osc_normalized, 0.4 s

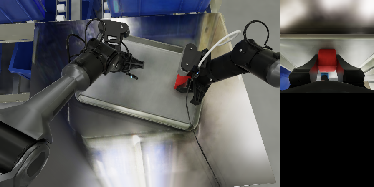R 403 -130 25, 19 49 -85, -93 37 0, 34. L 489 54 27, 47 -14 -87, 27 96 0, 36. Camera 99 24 653, 41 -4 -91, -9 -100 0

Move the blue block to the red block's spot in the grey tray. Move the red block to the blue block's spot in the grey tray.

[0.000, -0.028, 0.279, -0.001, -0.013, -0.007, 0.31, -0.034, 0.015, 0.260, 0.002, 0.003, 0.000, 0.25]
